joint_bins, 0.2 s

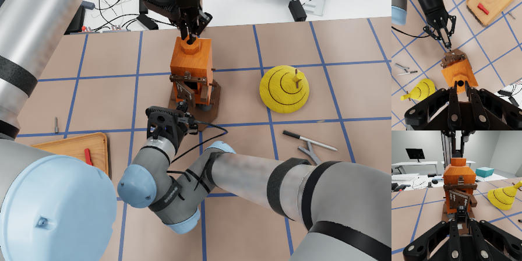R joints 135 -55 108 -186 -140 38, 528 45 162, 84 -24 -49, -26 -97 2, 22. L joints -109 -128 -46 -96 92 -164, 675 13 301, 0 0 -100, 57 82 0, 24. Camera 166 -19 798, 42 4 -91, -3 -100 -5

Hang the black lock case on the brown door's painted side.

127 128 129 126 129 130 1 128 128 128 128 128 128 70
